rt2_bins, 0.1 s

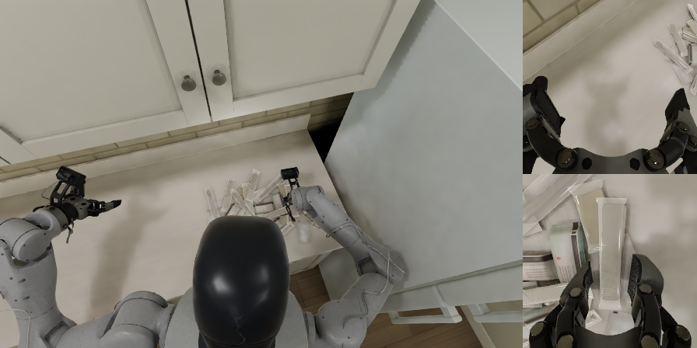R 490 -173 39, 40 10 -91, 25 -97 0, 43. L 354 460 309, 76 -29 -58, -34 -94 2, 121. Camera 22 -35 1120, 47 0 -88, 5 -100 2

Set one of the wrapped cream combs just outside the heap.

0 127 129 125 129 128 128 165 128 128 128 128 128 128 0
